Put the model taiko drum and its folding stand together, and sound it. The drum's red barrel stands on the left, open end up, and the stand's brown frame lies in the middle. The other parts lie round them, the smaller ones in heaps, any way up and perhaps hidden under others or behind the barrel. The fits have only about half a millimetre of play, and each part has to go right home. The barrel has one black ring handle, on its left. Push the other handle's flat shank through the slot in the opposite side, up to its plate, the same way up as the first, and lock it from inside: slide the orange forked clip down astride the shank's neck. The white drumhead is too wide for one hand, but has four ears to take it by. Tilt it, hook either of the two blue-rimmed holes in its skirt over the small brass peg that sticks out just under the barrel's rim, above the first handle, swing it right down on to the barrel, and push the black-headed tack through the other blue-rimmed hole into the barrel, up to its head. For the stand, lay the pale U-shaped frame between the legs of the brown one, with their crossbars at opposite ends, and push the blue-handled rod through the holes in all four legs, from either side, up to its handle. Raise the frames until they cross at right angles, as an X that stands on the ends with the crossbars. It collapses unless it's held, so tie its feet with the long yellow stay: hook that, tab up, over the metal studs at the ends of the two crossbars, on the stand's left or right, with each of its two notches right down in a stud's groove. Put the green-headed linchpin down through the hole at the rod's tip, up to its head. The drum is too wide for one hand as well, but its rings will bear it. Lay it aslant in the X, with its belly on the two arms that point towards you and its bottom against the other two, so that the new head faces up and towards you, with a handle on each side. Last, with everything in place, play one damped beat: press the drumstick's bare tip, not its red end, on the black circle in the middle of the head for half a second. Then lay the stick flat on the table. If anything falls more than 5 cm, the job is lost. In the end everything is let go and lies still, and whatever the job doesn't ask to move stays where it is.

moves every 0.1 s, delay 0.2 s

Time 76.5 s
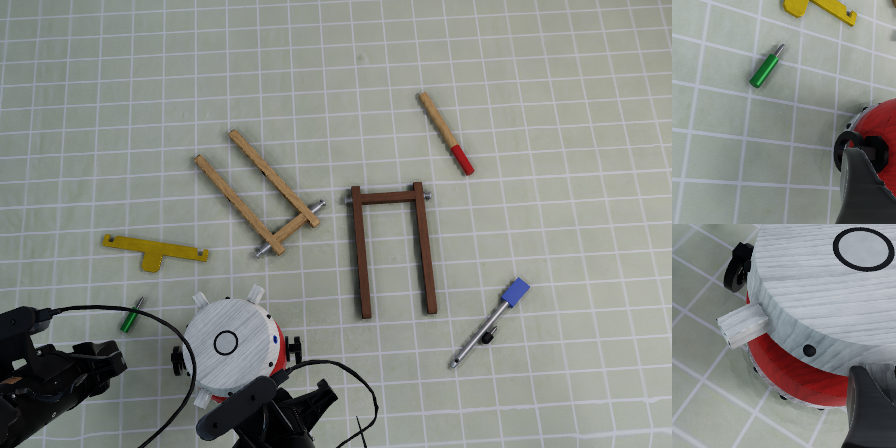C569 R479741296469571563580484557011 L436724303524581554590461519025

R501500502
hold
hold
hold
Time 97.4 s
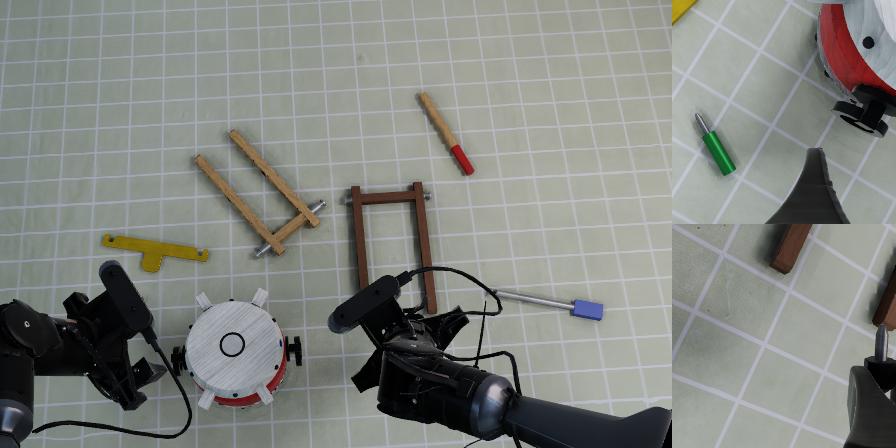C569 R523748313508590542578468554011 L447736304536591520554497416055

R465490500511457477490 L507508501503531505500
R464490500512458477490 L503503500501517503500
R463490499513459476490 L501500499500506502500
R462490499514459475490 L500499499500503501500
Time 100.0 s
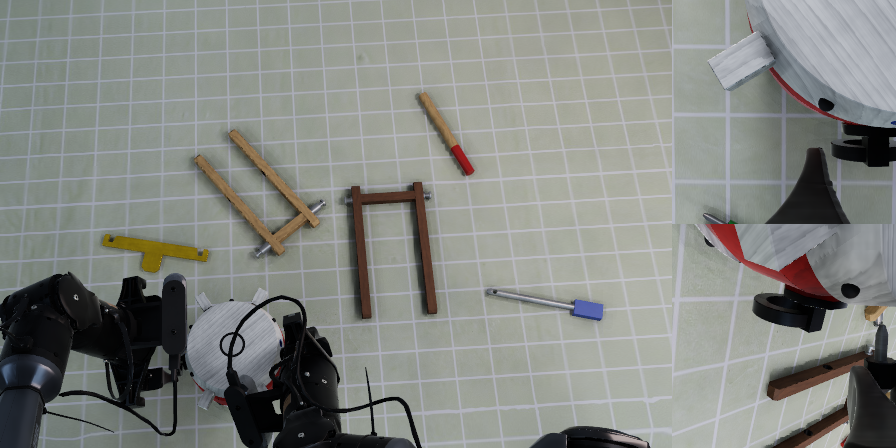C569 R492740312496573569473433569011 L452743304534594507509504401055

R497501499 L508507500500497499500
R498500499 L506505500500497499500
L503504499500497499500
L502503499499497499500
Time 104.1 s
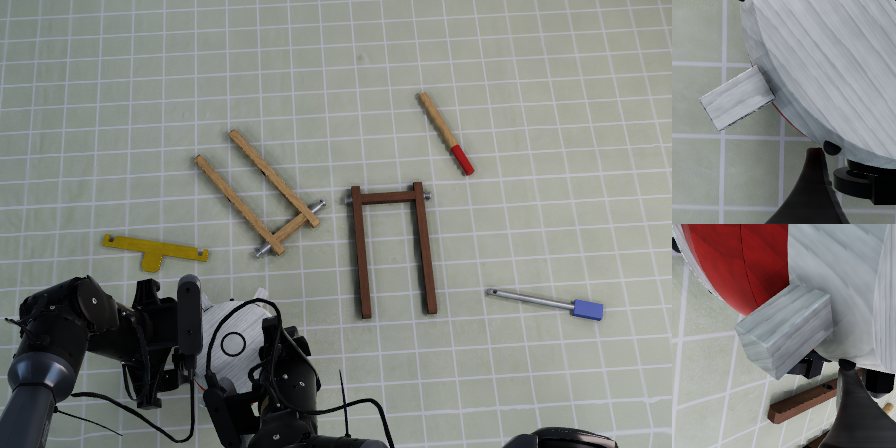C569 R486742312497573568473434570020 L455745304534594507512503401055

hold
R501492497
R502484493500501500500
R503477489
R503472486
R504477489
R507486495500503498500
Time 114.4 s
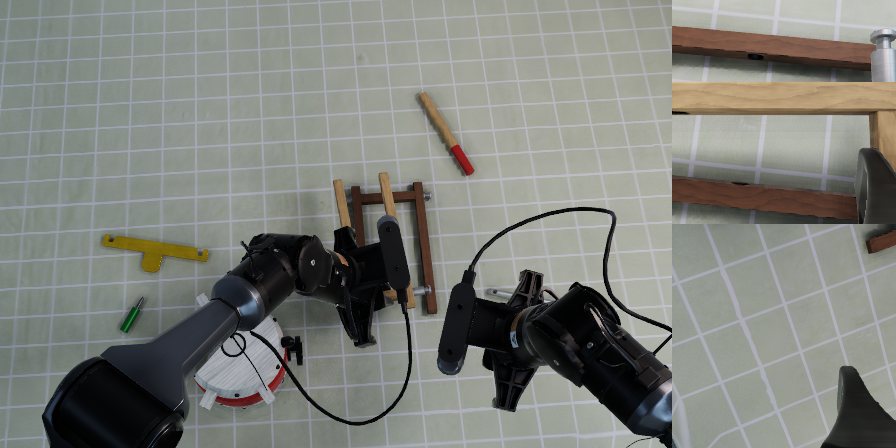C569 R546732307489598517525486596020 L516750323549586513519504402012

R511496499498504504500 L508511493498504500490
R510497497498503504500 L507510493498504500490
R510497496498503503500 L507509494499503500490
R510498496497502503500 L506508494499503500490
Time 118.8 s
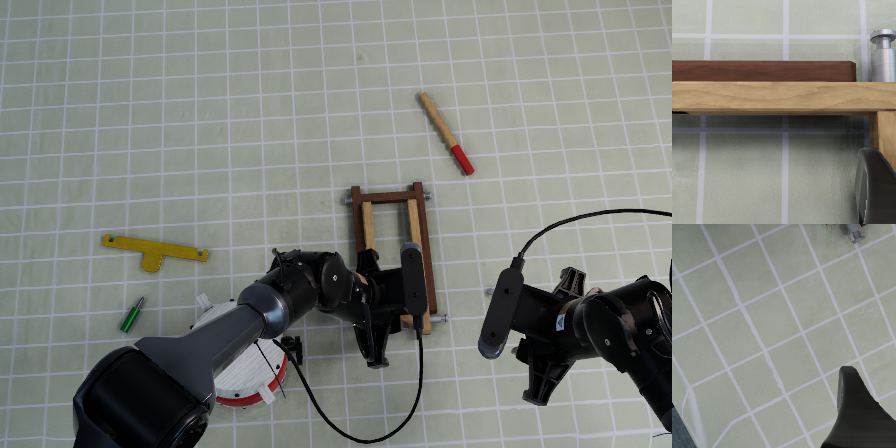C569 R553731307481597513535494593020 L521759318550586507510502401012

L500506502
L500503502
hold
hold
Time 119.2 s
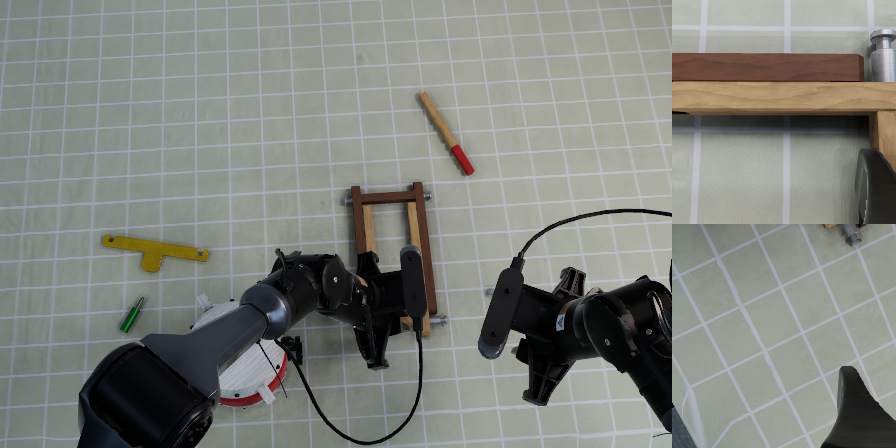C569 R553731307481597513535494593020 L522761318550586507510502401012

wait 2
R511507506500498500505 L499500501500500500514
R522515513499497500505 L499500501500500500511
R526519515499496501500 L499500501500500500508
R528523518499495501507 L497493500
R529525520499495502507 L495486500
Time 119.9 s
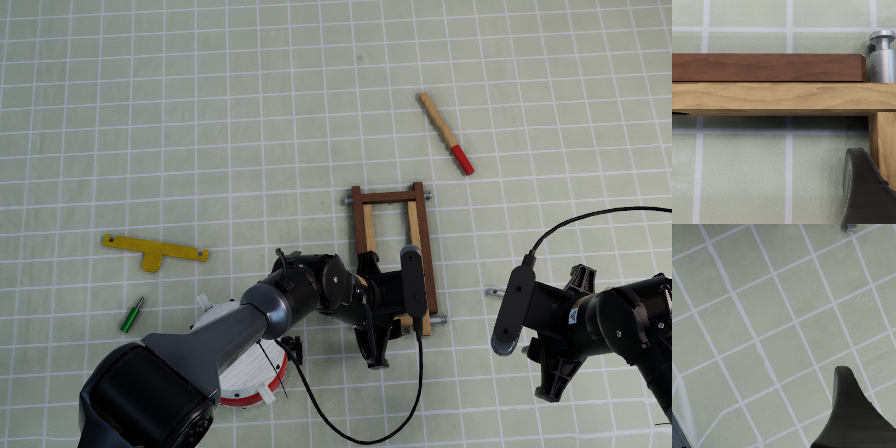C569 R557732308481597512534495594024 L522762319550586507510502401022

R528523520499495501500 L494481499
R528524520499495501506 L493477499
R530524521499495501506 L492476498
R529523519499495502500 L493477498
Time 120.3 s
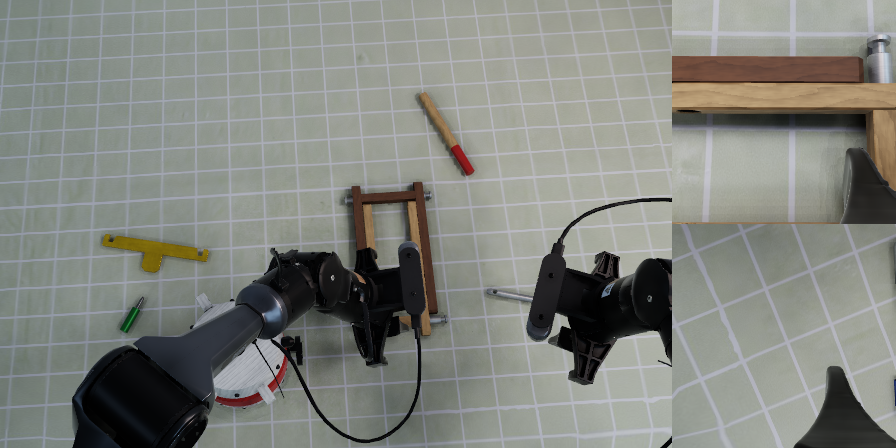C569 R567739314479597509529498596032 L521759319550586508511503401022

R529523520499495502500 L495483499
R528522520500495501500 L498488500
R526519521500496501500 L499492501
R520514517 L500493502
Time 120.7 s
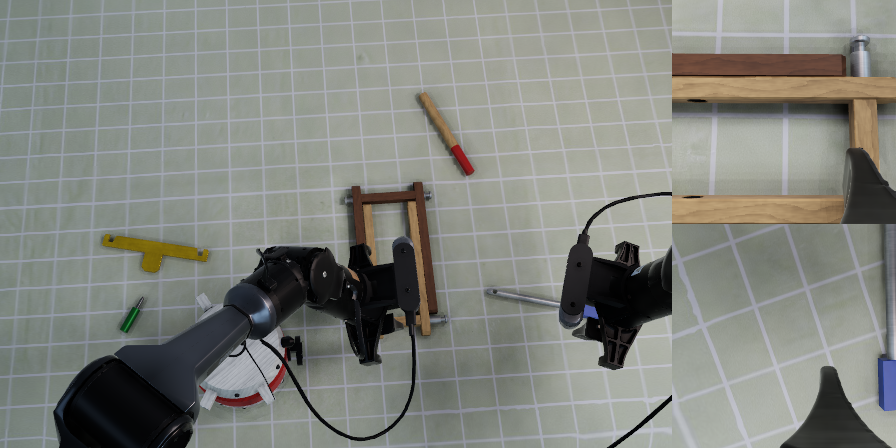C569 R576747318476597505524501597036 L519754318550586507511502401022

R514514514 L500493502
R509516511501499500500 L500493502
R507516510 L500495501
R506514508 L500497501
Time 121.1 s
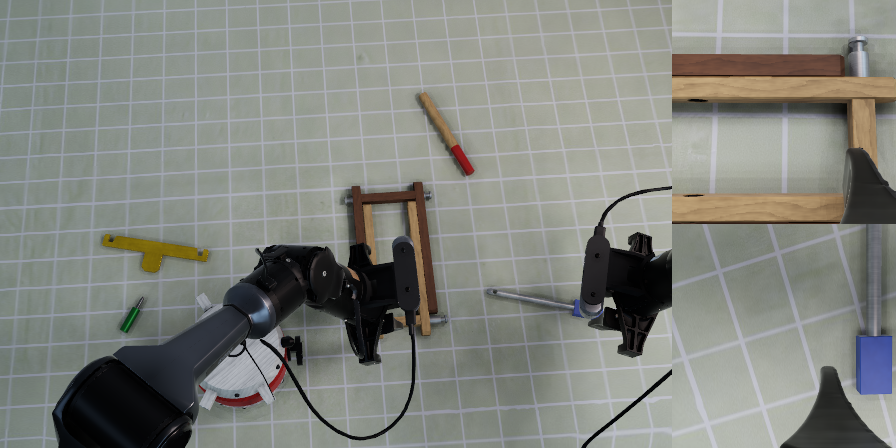C569 R581752322475597503521502598036 L519753318550586507510502401022

R505513506500499500500
R504513505
R504513504
R504512505
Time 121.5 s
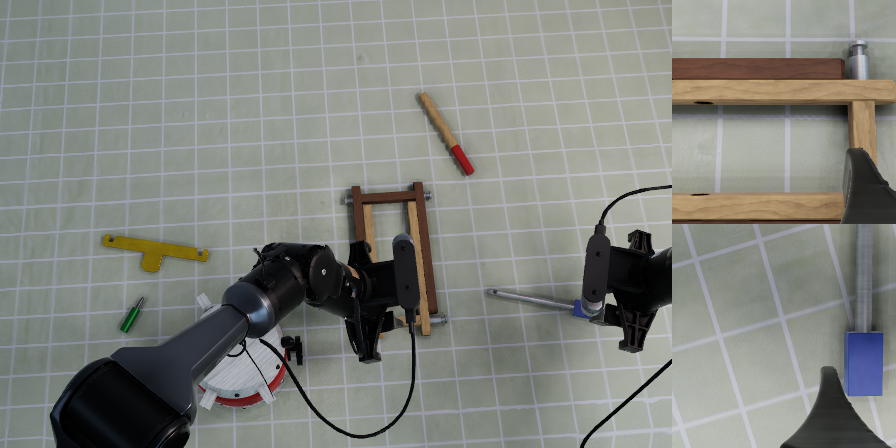C569 R583755324474597504519501598036 L519752318550586508510503401022

R504511504
R503509503
R502506501
R502505501
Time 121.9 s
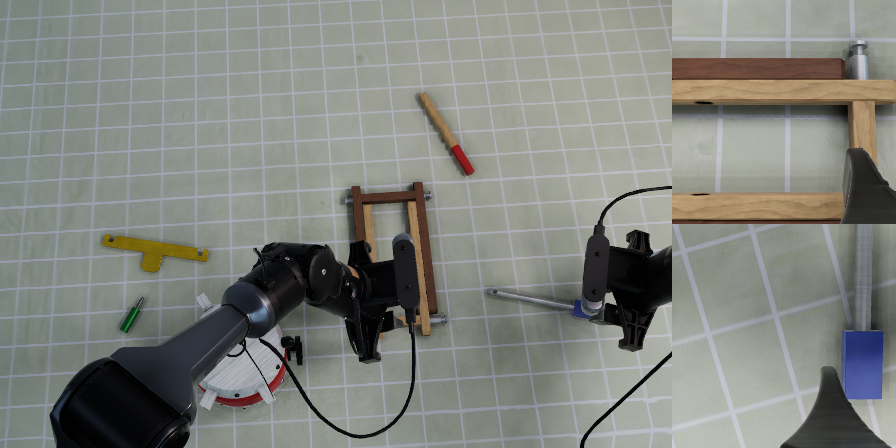C569 R583758325474597504519501598036 L519752318550586508510503401022

R501505500
R501505500
R501504500
R501502500
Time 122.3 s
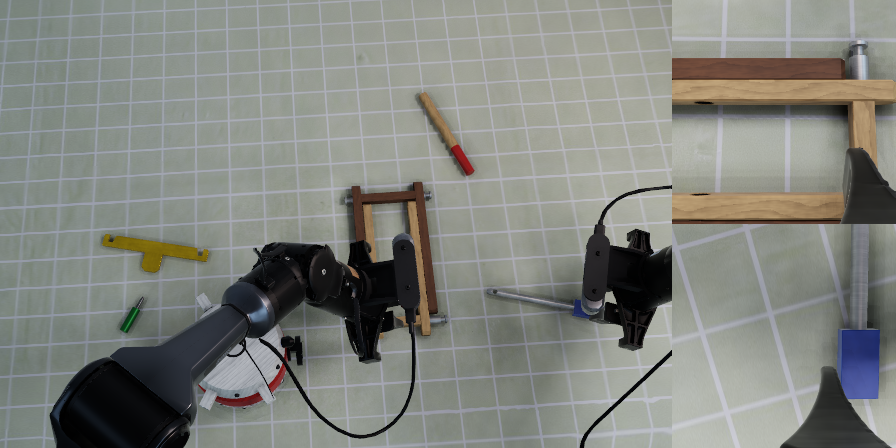C569 R584758326474597504519501598036 L519752318550586508510503401022

hold
hold
hold
hold
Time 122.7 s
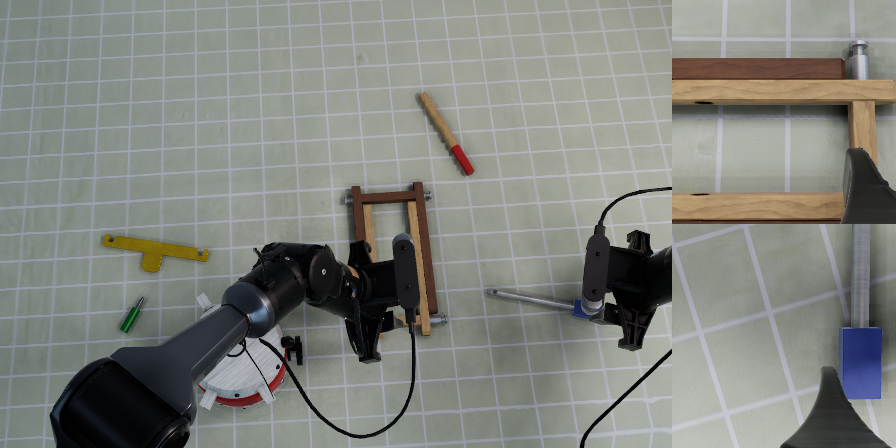C569 R584759326475597504519501598036 L519752318550586508510503401022

hold
R499507500
R499512501
R498514501
R498512501
R497510501
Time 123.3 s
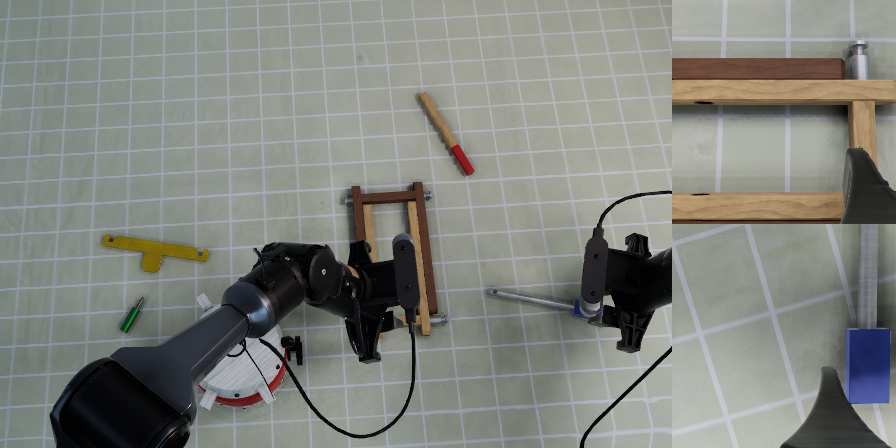C569 R584761326474597503520502598036 L519752318550586508510503401022

R496509501
R496509501
R496509501
R497507501
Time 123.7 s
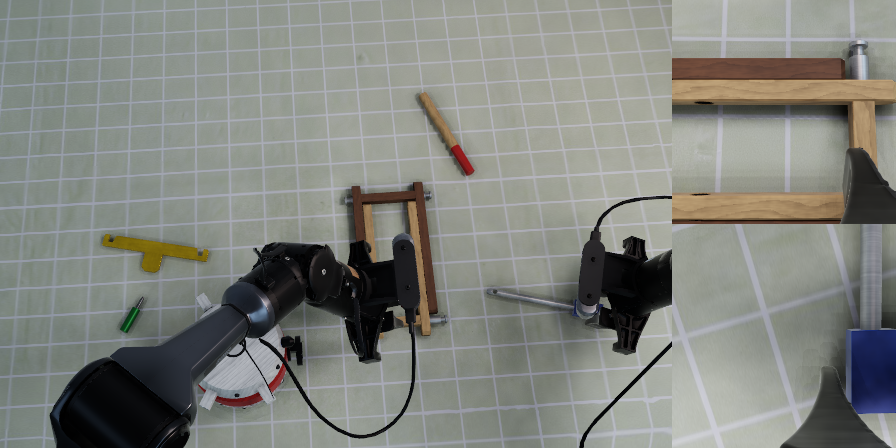C569 R584765326475597504520501598036 L519752318550586508510503401022

R497504500
R497502500
R497500500
R497500500
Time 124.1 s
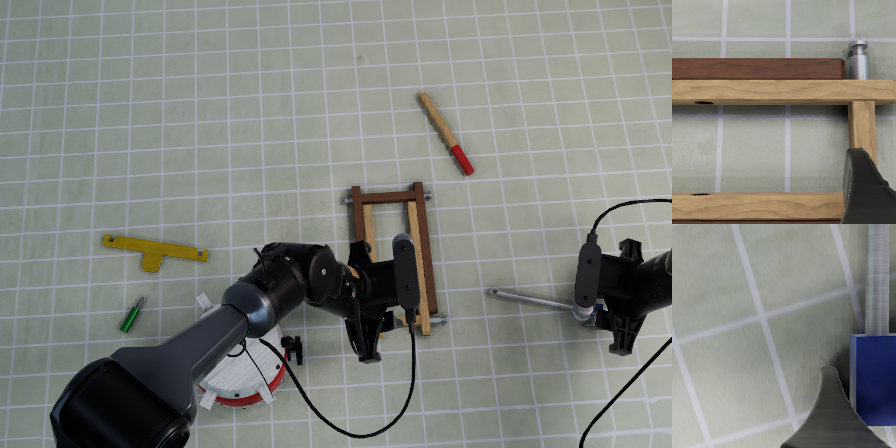C569 R584767326475597504521501598036 L519752318550586508510503401022

R498500500
hold
hold
hold
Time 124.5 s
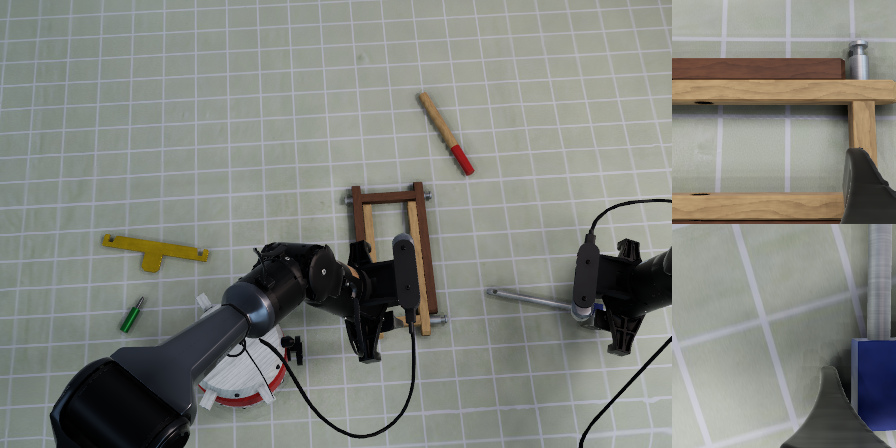C569 R583767326475597504520501598036 L519752318550586508510503401022

hold
R500500500500500500464
R500500500500500500464
R499500500500500500479
R500500500500500500482
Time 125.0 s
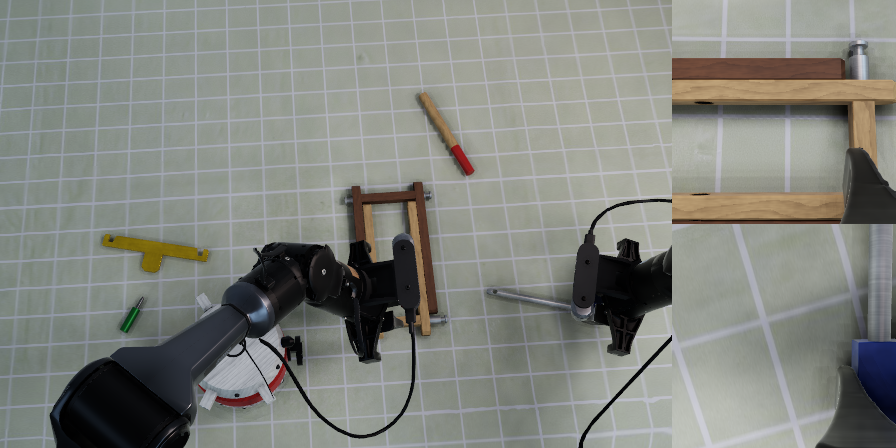C569 R583767326475597504520501598020 L519752318550586508510503401022

R500500500500500500482
R500500500500500500482
R500482500
R501464500
R501467500
R502477500
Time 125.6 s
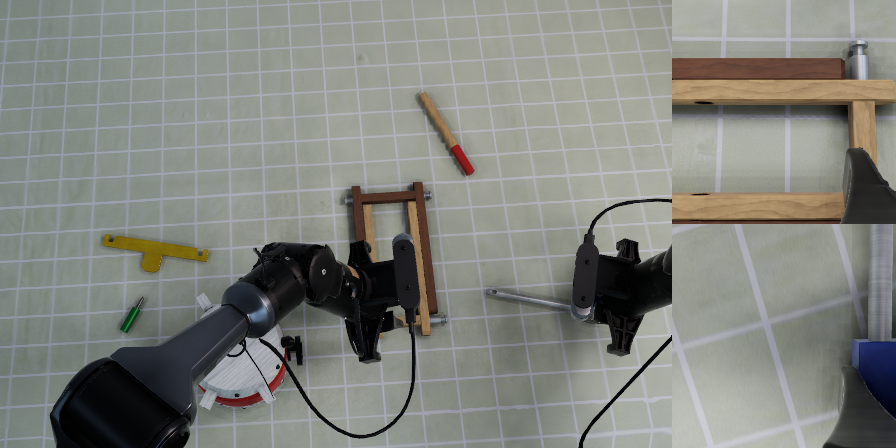C569 R583766326474597504519501598019 L519752318550586508510503401022

R503490499
R503494499
R503494500
R503494500
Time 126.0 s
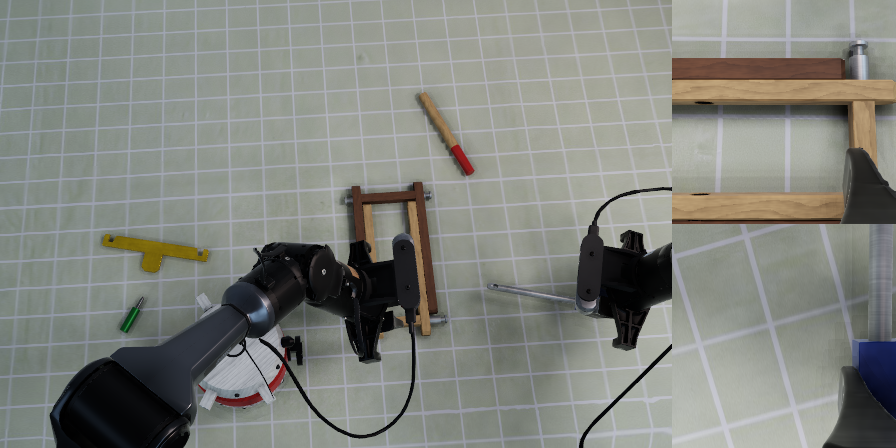C569 R582760326474596503518502598019 L519752318550586508510503401022

R503494501
R502496501
R501498500
hold
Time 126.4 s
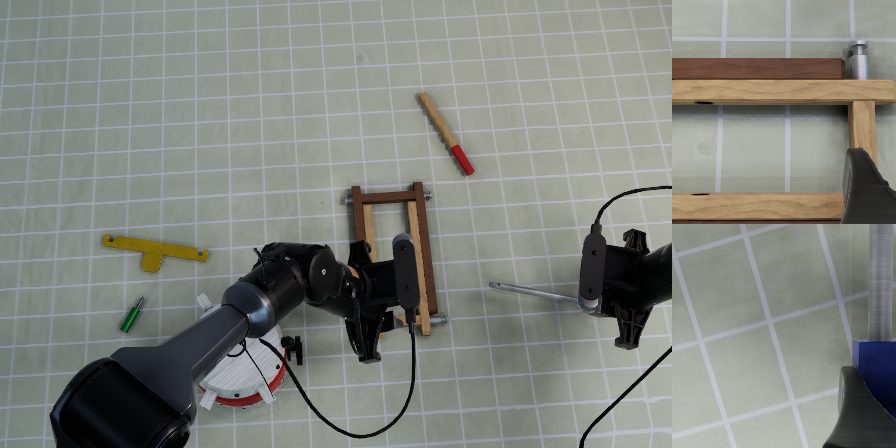C569 R583759326474597504519501598019 L519752318550586508510503401022

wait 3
R489504519500494500490 L499496508492490493500
R479507538500487501490 L498493515484481487500
R470511551500481501490 L497493522477474482500
R466514553499479501490 L498496524475472480500
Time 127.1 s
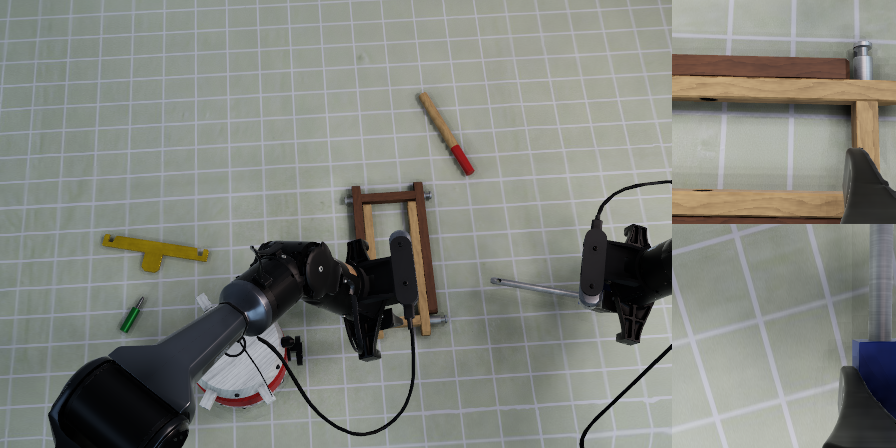C569 R582758330475597504516500599019 L518751320553585507516499401022

R469519540499483501490 L499499523474471479500
R473524528499487501490 L499500523474471478500
R483520513499492500490 L498502522474471478500
R491513505499495500490 L497503521473472479500
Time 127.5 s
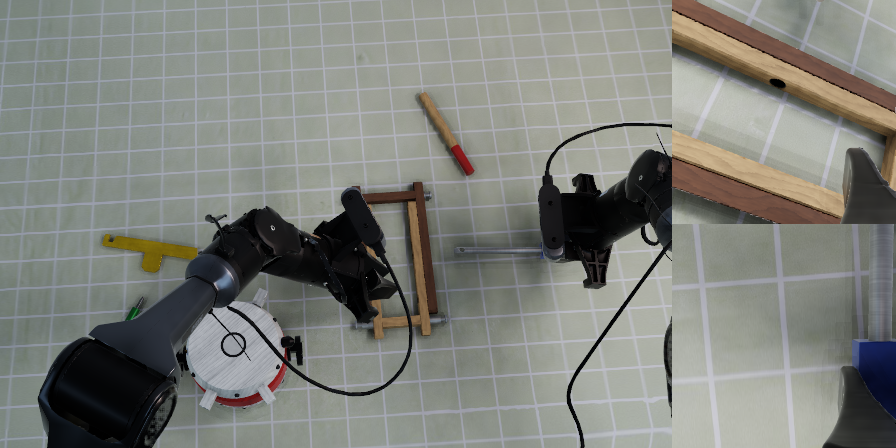C569 R571762346473596499498500600019 L516748330568573508543469415022

R496506502 L498504513481481486500
R498504502 L500503504489491492500
R498504502 L502504497494497497500
R498504502 L502505495496500499500
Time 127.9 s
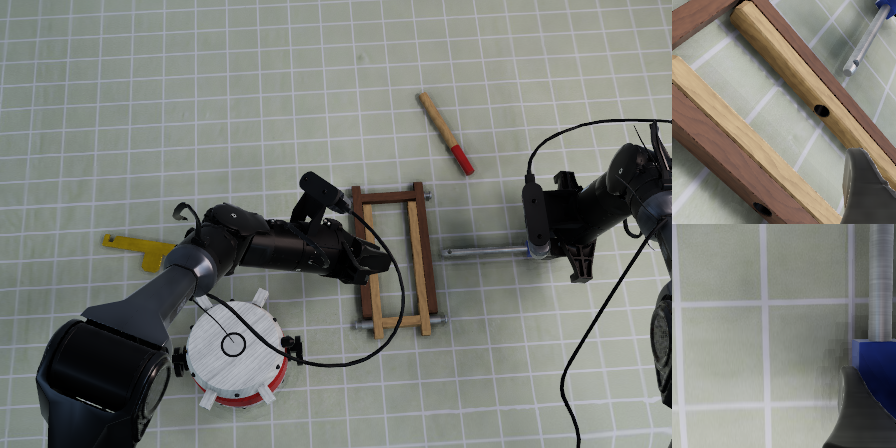C569 R569765347473596497494501600019 L514748339579560514555443439022

R498503501 L501505495497500499500
R498503501 L501505494497500499500
R499501501 L501504495
L500503497
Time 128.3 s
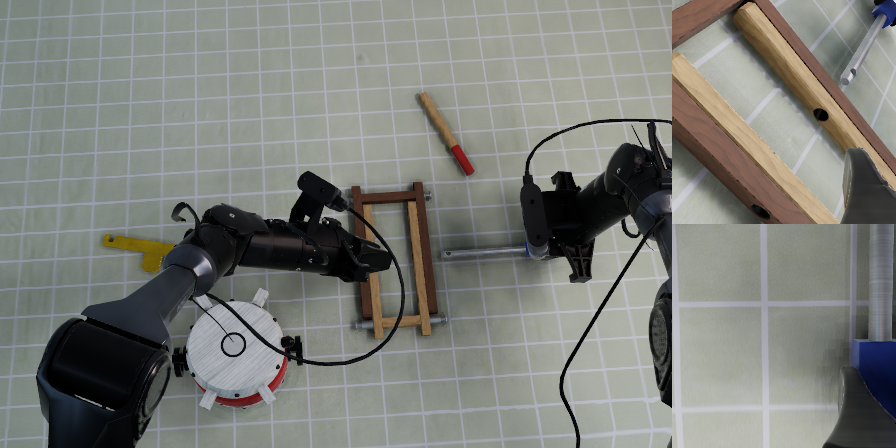C569 R568766347473596496492502600019 L514748339580559514555440441022

L501502498
L501501499
hold
hold
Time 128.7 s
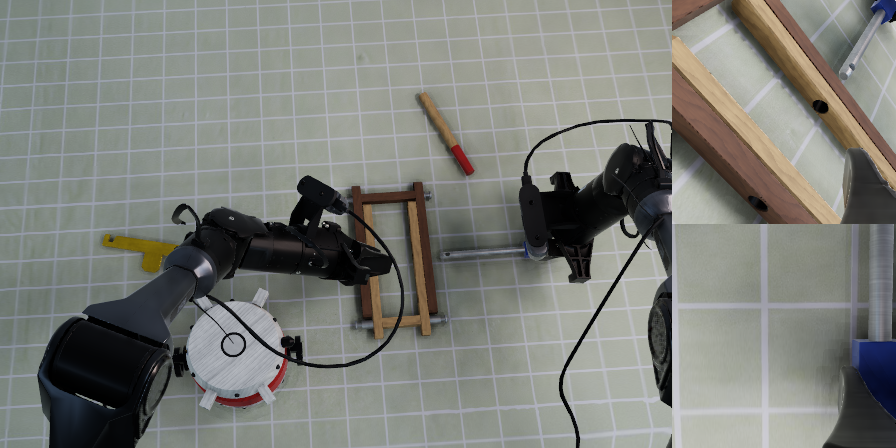C569 R568766348473596496492501600019 L514749338580559513554439442022

hold
R498500500
R495501500
R493501500499501499490
R493501500
R495501500
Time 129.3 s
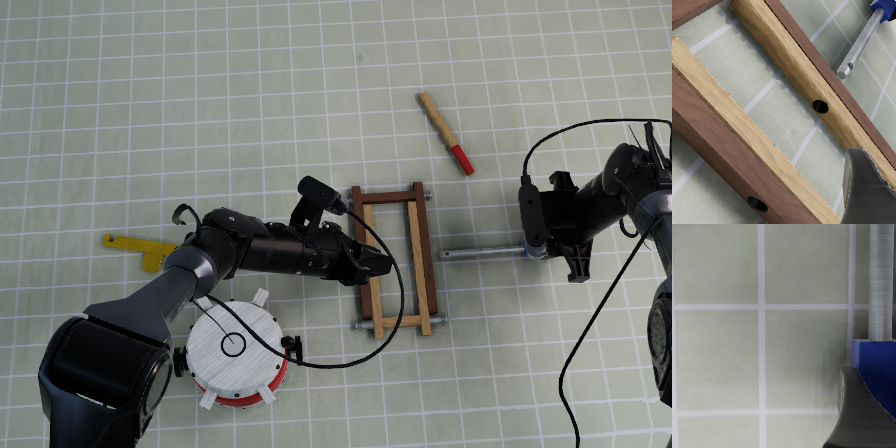C569 R567766348473596497491501600019 L514749338580558513554439442022

hold
hold
hold
hold
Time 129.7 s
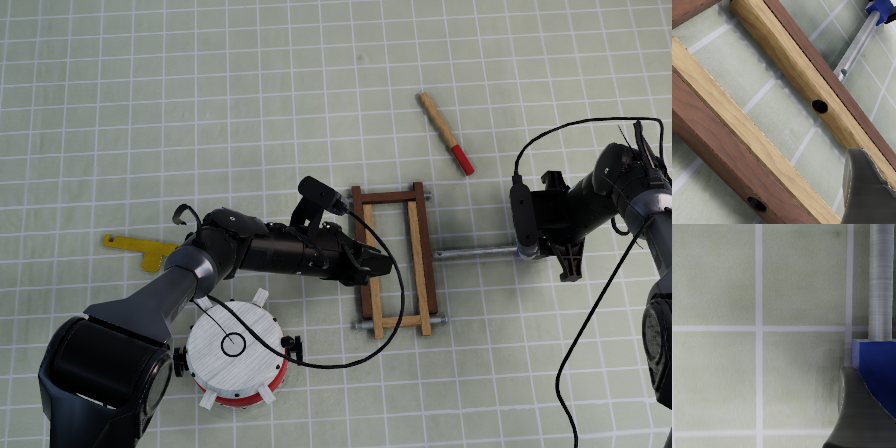C569 R566767348474596496491501600019 L514749338580558513554439442022

R499500499
R498500499
R496500499
R496500499
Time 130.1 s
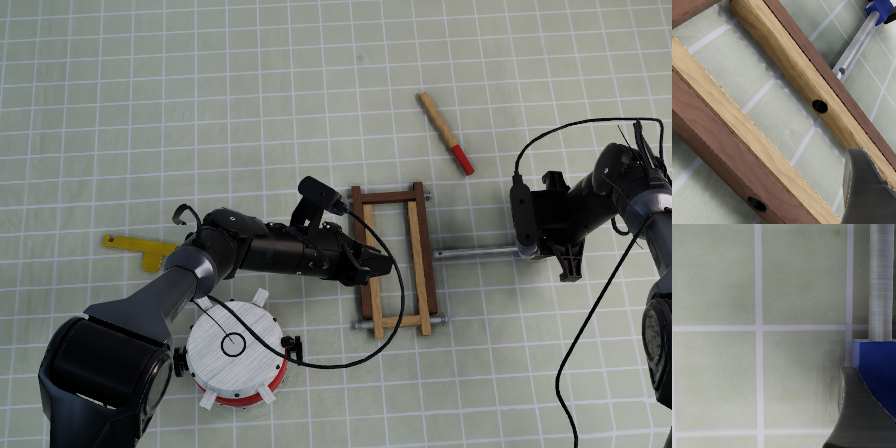C569 R566767348474596496492502600019 L514749338580558513554439442022

R495500499
R495500499499500500490
R496500499
R496500499
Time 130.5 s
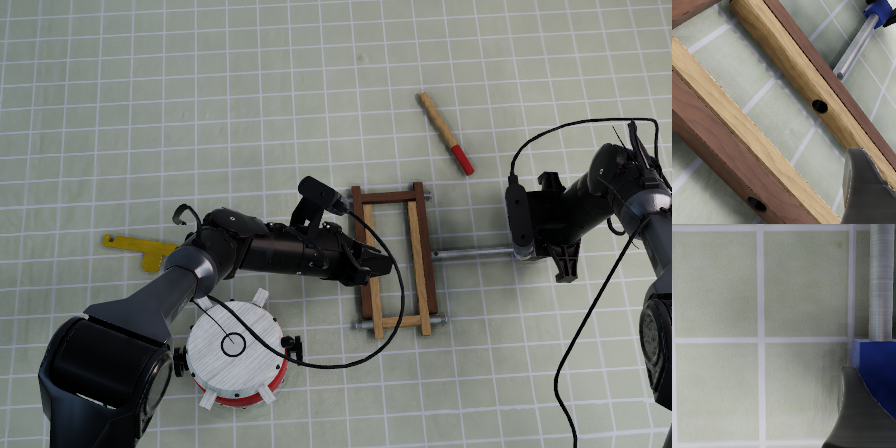C569 R564767348474596496492502600019 L514749338580558513554439442022

R496500499
R496500499
R494500499
R492500499
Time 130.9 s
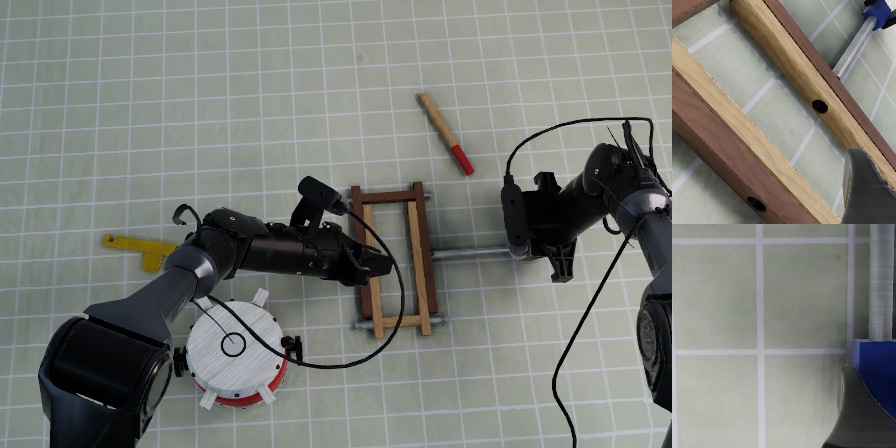C569 R563767348474596496492502600019 L514749338580558513554439442022

R491499499
R491500499
R494500500
R497500500
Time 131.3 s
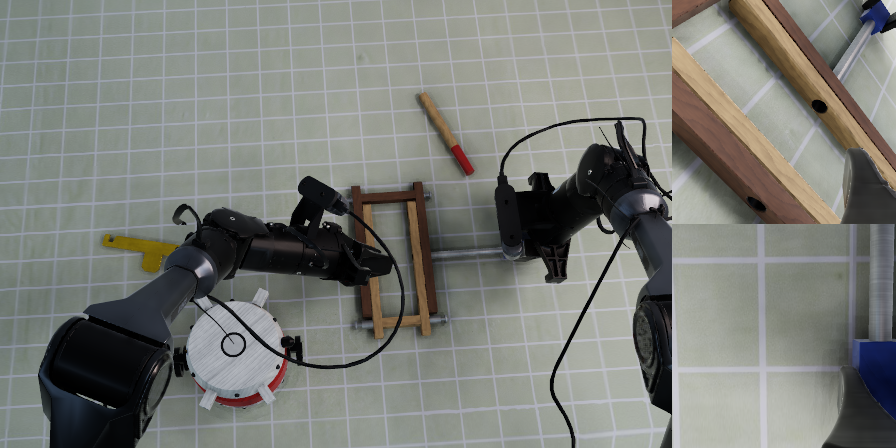C569 R561767347474596495492503600019 L514749338580558513554439442022

hold
hold
hold
L493504502508509506500
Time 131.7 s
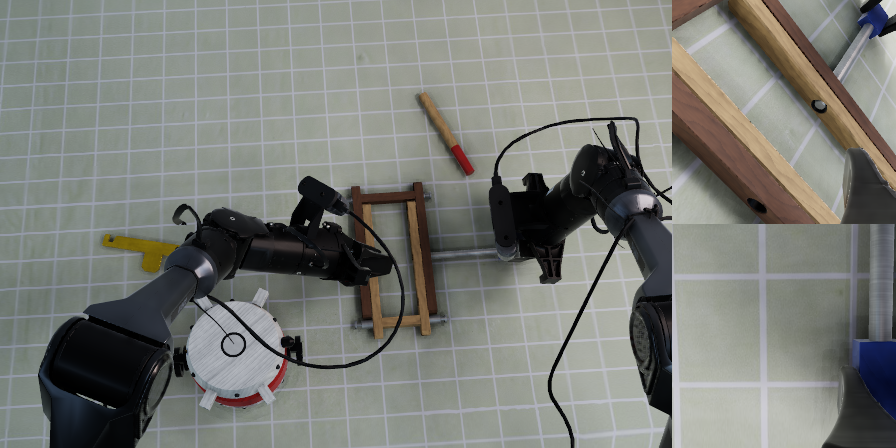C569 R559767347474596495492503600019 L514749338580558513554439442022

L487508504516518511500
L482510506523525515500
L480511508526527516500
L478511509526527516500
L478512509526528516500
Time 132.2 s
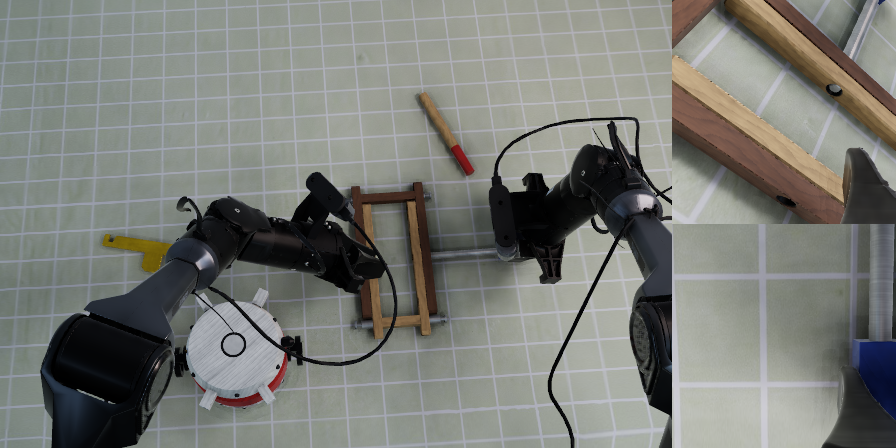C569 R559767347474596495492503600019 L512752337575566508547455424022

L479512509526528517500
L480512509526528517500
L488515509520520513500
L497519509514513508500
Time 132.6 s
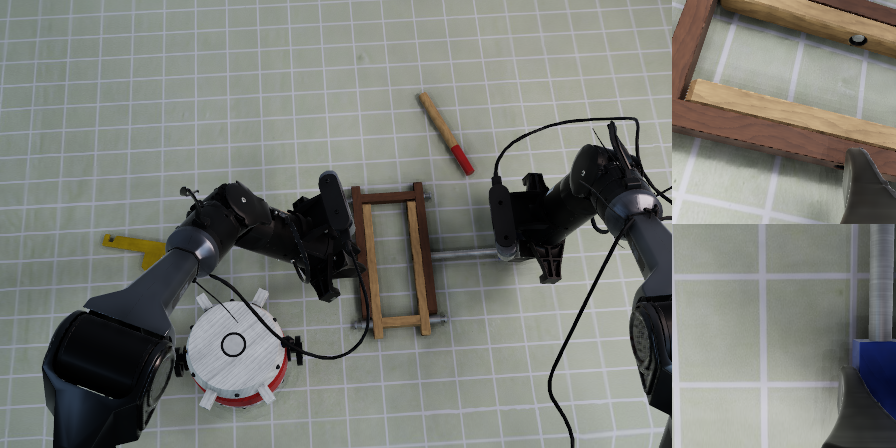C569 R559767347474596495492503600019 L506756338564576506525486404022

L502514507508506504500
L502506506505502502500
L500499506504500501500
L499498506503500501500
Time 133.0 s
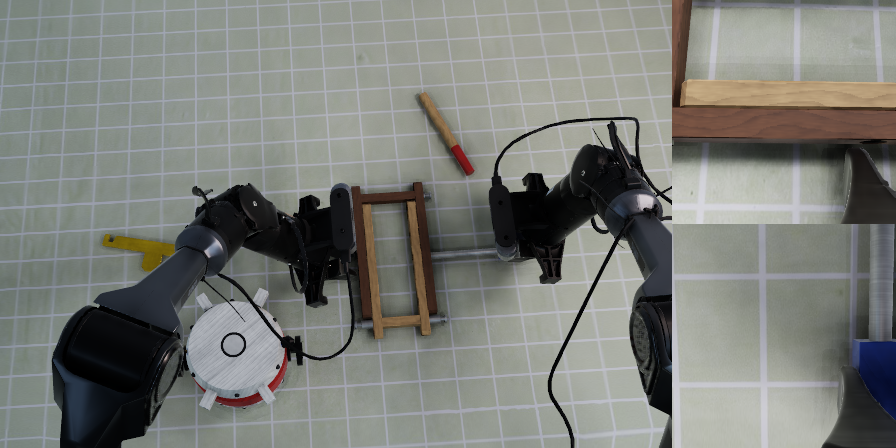C569 R559767347474596495492503600019 L504762338558581506511499401022

L499498505
L499498505
L499498505
L499498504
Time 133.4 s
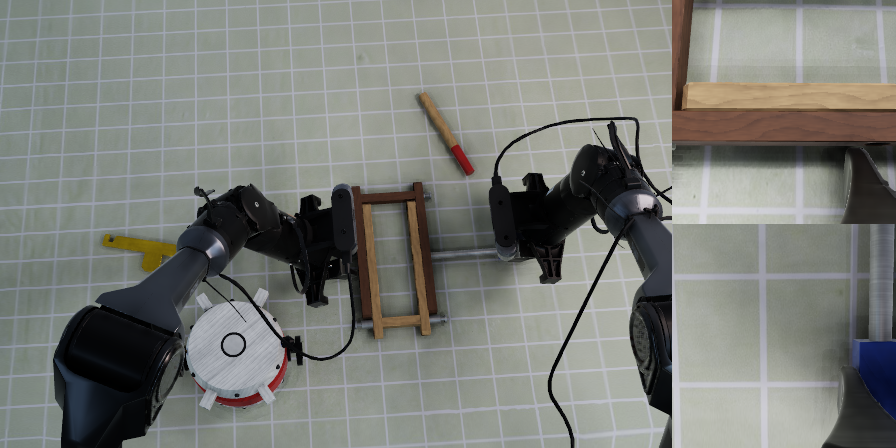C569 R559767347474596495492503600019 L505762338558581507511501401022

L500498503
L500498501
hold
hold
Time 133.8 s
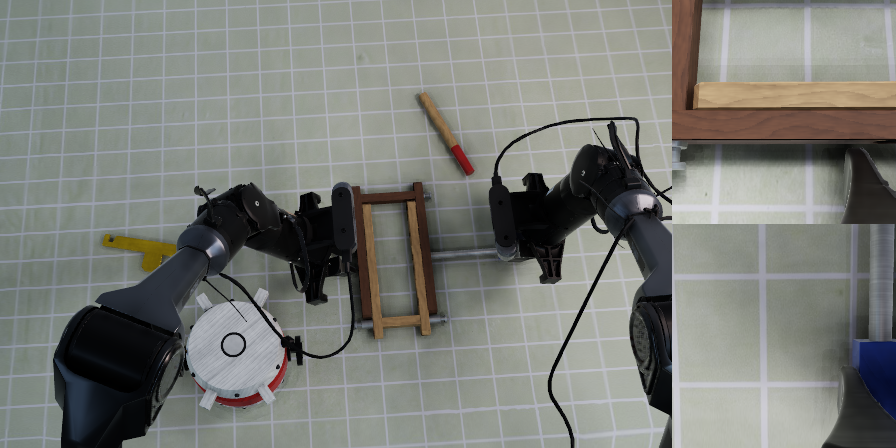C569 R559767347474596495492503600019 L504762339557582508511503401022

hold
R497500500 L502499500
R494500500 L503499500
R492499500 L503499500
R491499500 L503500500
R484499500 L502500500
R478499500 L502500500
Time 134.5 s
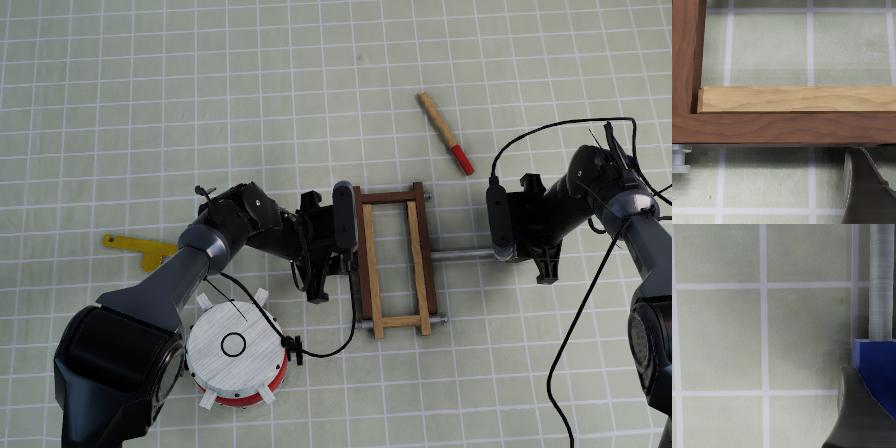C569 R558767347474596495493503600019 L505761340557581508511503401022

R475499500 L502501499
R477499501 L502501499
R481499501 L501501499
R487499502
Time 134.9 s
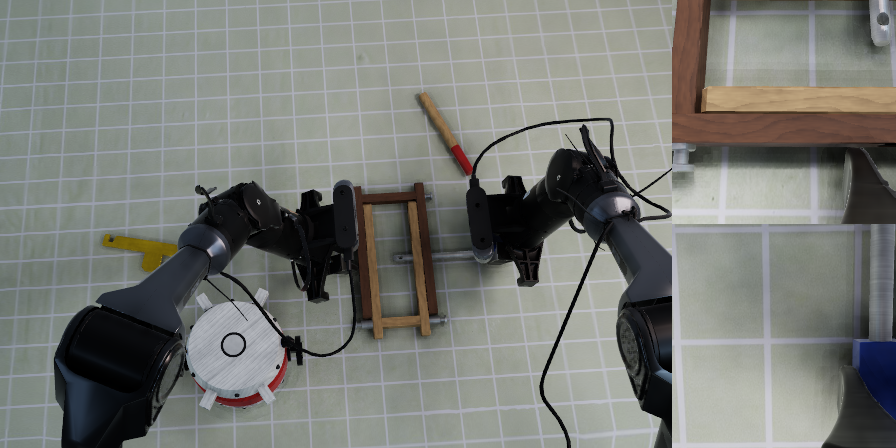C569 R552767346474597495493503600019 L505761340557581509511503401022

R490499503
R492499504
R493500504
R493499504
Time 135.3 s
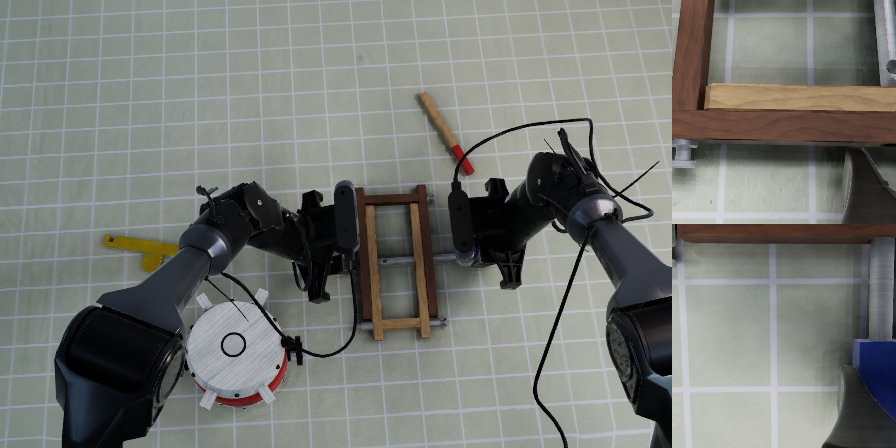C569 R547767345475597495492504600019 L505761340557581509511503401022

R492499504
R491500503
R491500503
R494499503
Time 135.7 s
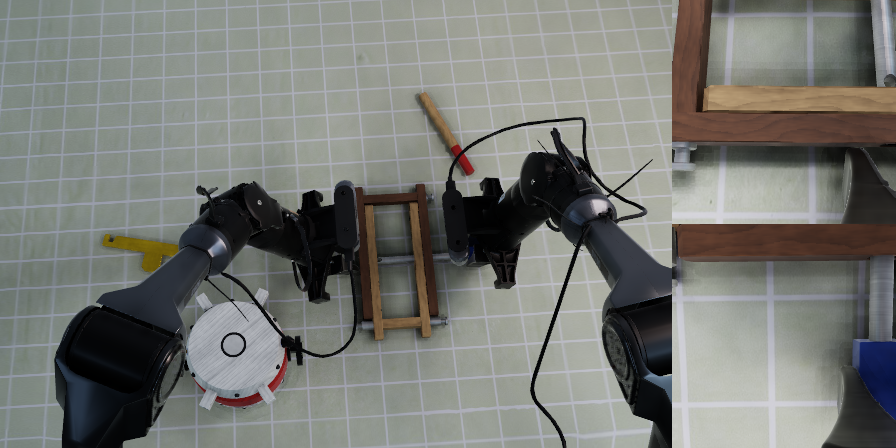C569 R545767345475597495493504600019 L505761340557581508511503401022

R497500503
R499500503
R499499503
R499500503
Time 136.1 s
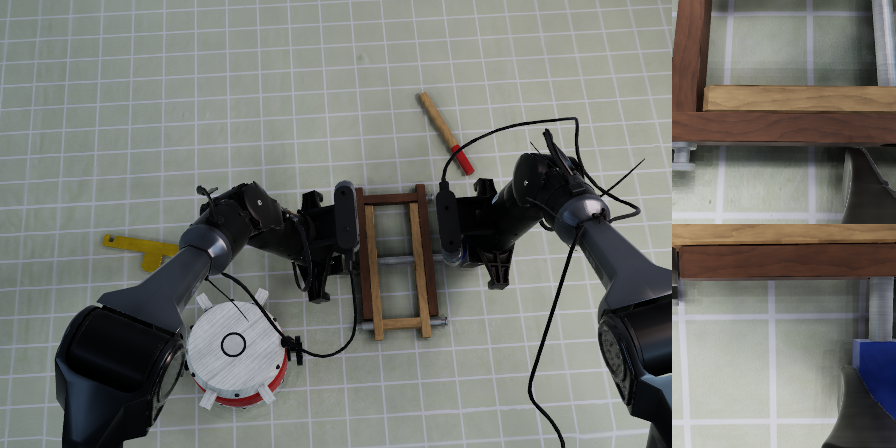C569 R543767345475597494493504600019 L505761340557581508511503401022

R499500503
R500499503
R500499502
hold
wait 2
